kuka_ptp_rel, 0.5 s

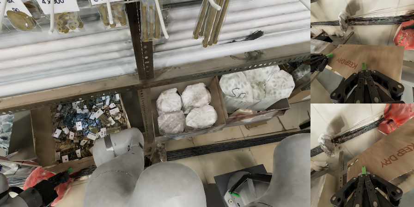R joints -86 -69 144 -100 -104 191 27, 280 155 117, 41 15 -90, 23 94 26, 0. L joints -69 -85 144 -129 -134 190 48, 255 390 117, 53 -50 -69, 16 85 -50, 0. Camera 100 -10 1002, 43 -10 -90, -22 -98 0

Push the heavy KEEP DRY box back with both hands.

R: PTP_REL {A1 3.28, A2 -1.27, A3 -2.02, A4 -1.12, A5 2.40, A6 -2.52, A7 0.51}
L: PTP_REL {A1 3.70, A2 -3.81, A3 -0.32, A4 1.25, A5 1.25, A6 1.75, A7 0.90}
L: GRIP(0.0)
